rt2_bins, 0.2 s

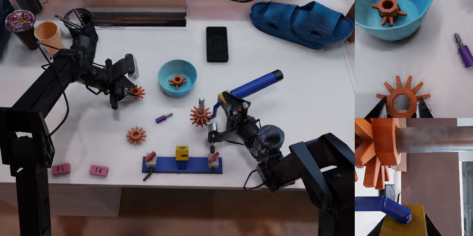R 465 -91 93, 85 53 -1, 0 1 100, 34. L 510 175 46, 15 -67 -73, -97 -25 3, 28. Camera 17 -3 843, 46 5 -89, 5 -100 -3

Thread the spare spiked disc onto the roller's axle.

0 128 128 128 128 128 128 188 122 113 161 127 126 135 205
